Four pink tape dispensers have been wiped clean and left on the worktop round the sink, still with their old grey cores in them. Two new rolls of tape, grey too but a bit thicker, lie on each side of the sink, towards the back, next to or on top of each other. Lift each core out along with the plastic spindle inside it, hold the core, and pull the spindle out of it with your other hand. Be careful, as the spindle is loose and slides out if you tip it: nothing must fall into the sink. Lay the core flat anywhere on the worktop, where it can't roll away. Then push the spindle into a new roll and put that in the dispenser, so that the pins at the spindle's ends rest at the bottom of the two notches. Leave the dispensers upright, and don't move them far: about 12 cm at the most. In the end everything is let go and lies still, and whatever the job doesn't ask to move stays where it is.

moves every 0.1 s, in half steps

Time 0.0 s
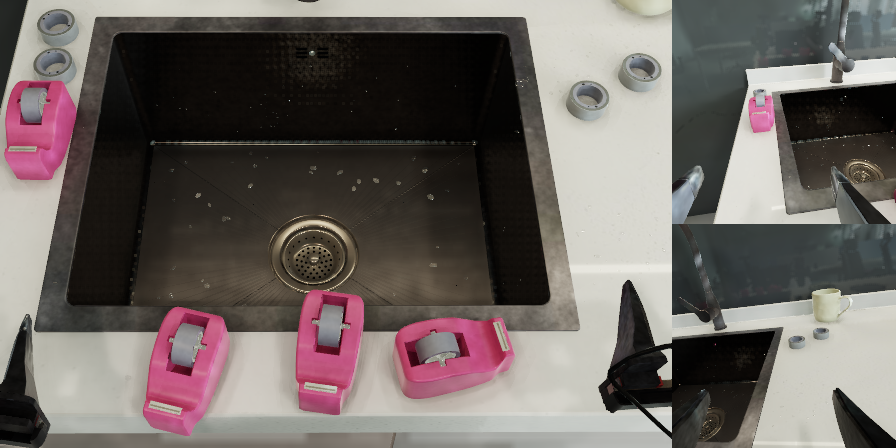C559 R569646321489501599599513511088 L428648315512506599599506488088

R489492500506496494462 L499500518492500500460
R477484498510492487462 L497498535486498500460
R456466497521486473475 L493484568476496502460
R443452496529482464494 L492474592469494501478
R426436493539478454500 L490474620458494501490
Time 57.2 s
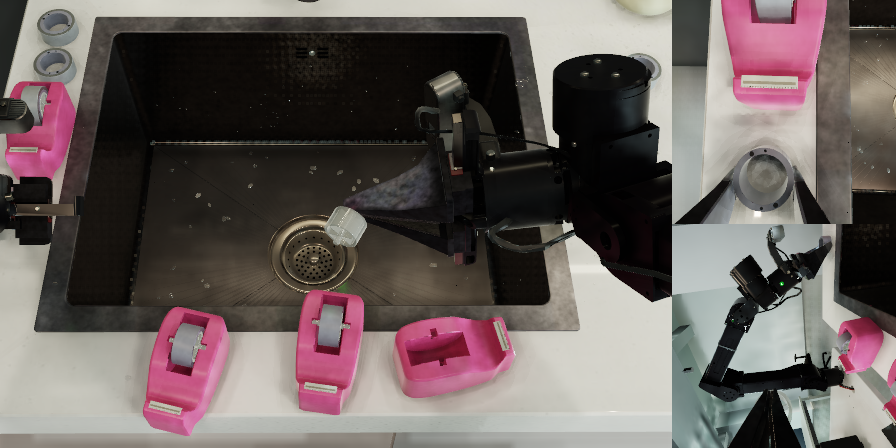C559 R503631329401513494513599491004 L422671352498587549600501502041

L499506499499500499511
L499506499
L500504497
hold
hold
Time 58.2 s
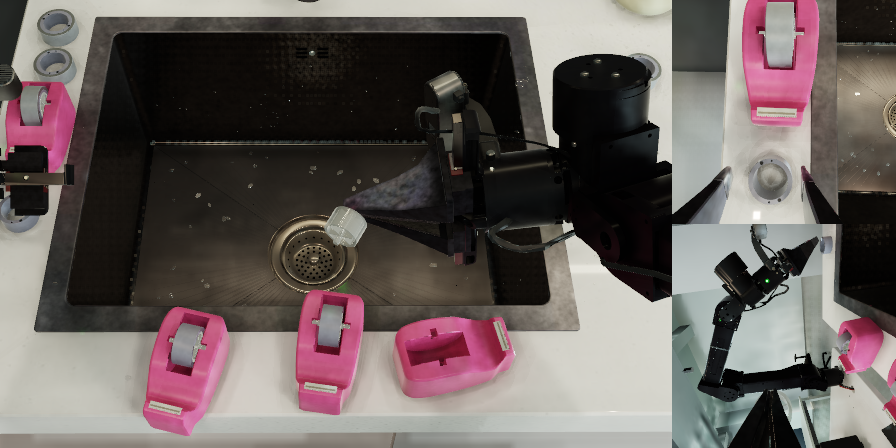C559 R503631329401513494513599491004 L422662357499586551600500502048

L498442586504500501500
L498452603504500501511
L498456609506500500511
L497476613506500500506
L497494616506500500500
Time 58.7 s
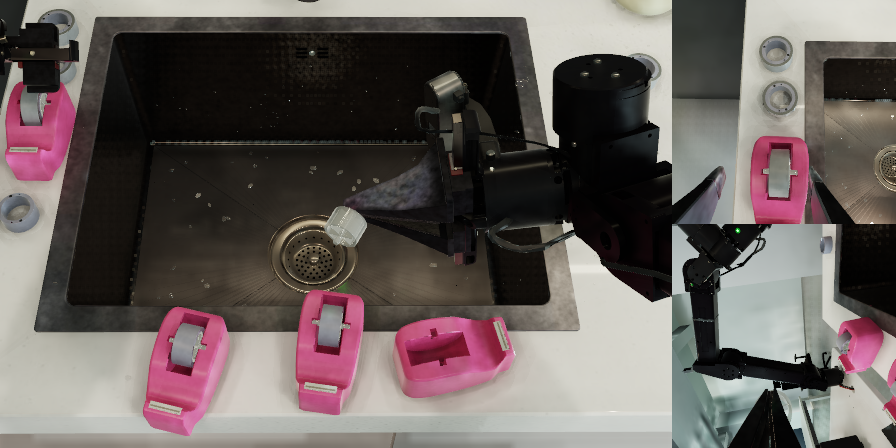C559 R503631329401513494513599491004 L421652384499582557600500502058

L497522613506500500500
L497536610506500500500
L498538598506500500500
L499534582506500500500
L500522558
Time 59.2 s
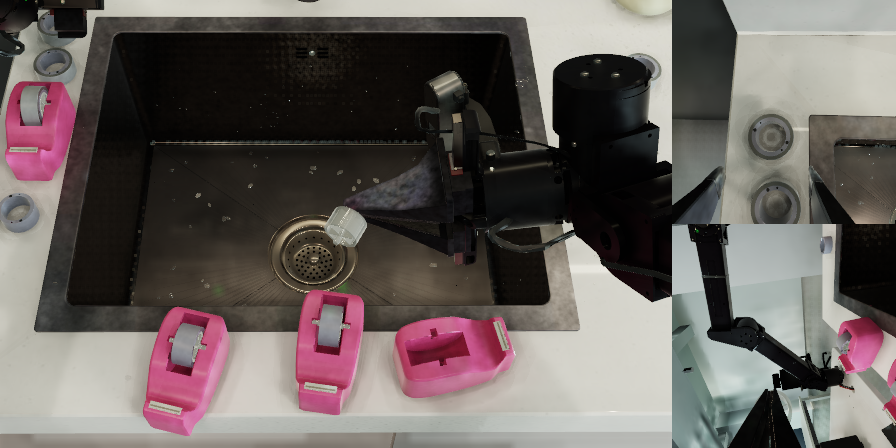C559 R503631329401513494513599491004 L421661408499580560600500502058

L500514541
L500504517
hold
L500496497
L500494500
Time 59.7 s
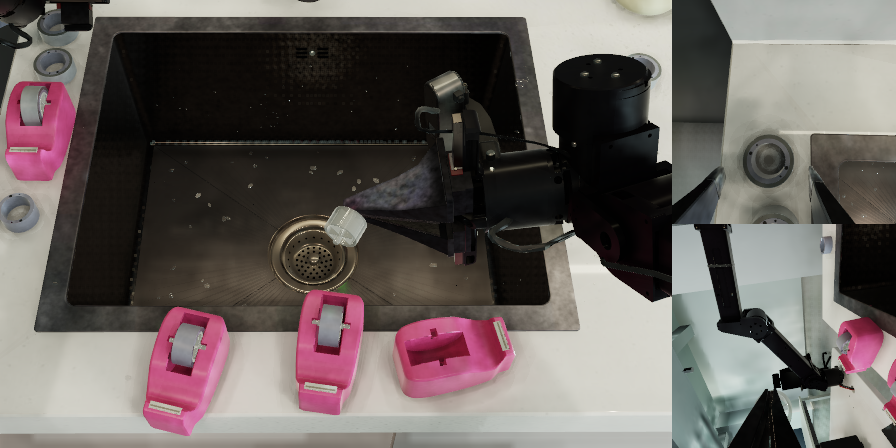C559 R503631329401513494513599491004 L421663412499580560600500502058

L500494500
L500496500
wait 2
L499512504
L499524507
L497540511497500500500
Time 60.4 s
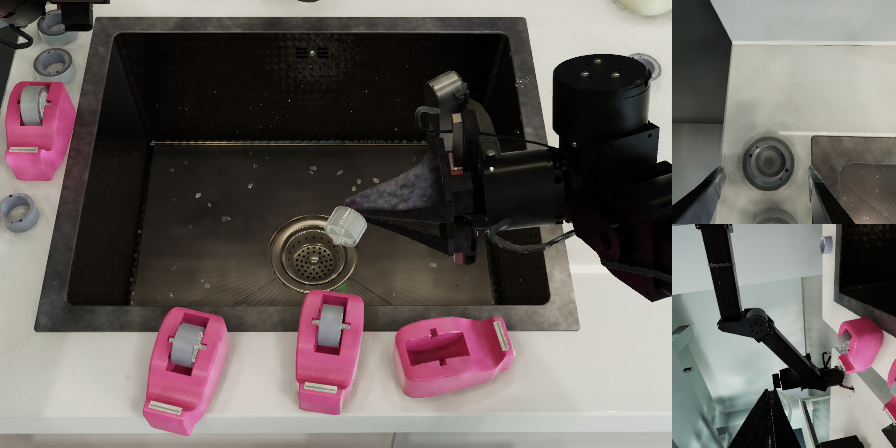C559 R503631329401513494513599491004 L421665413499580560600500502058

L499552513
L500544508
L500528508
L500514508
L500506506
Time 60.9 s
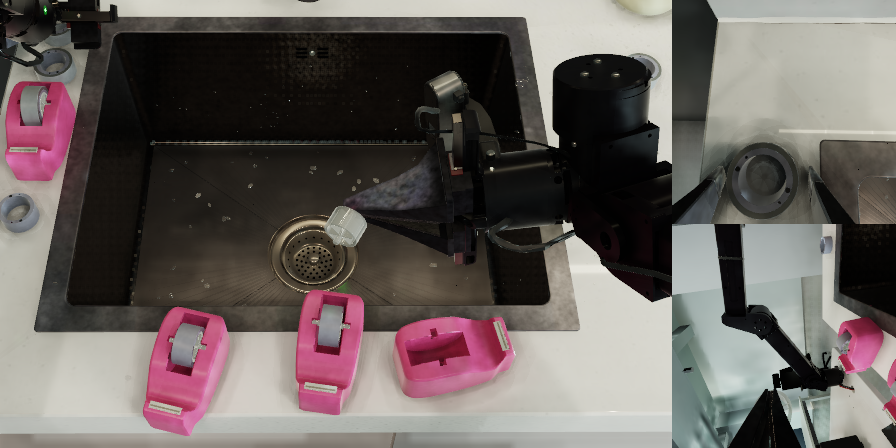C559 R503631329401513494513599491004 L420672414499581559600500502058

L500504503
L500504503
hold
hold
hold
hold
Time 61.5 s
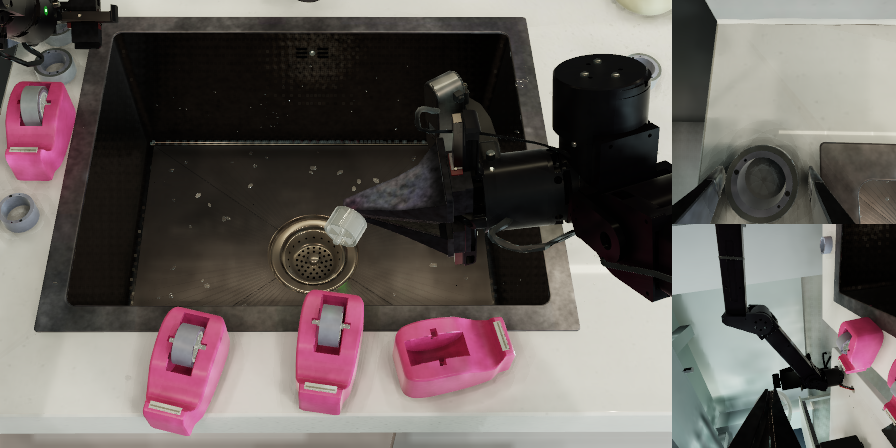C559 R503631329401513494513599491004 L421672414499580560600500502058

hold
hold
L500502500500500500473
L500502500500500500473
L500502497500500500484
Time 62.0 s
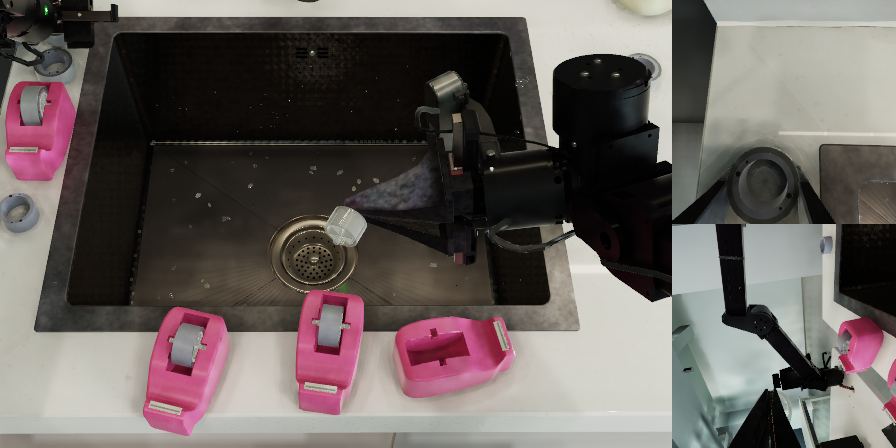C559 R503631329401513494513599491004 L421672415499580560600500502042

L500502497500500500490
L500502497497500500490
L500502497497500500490
hold
hold
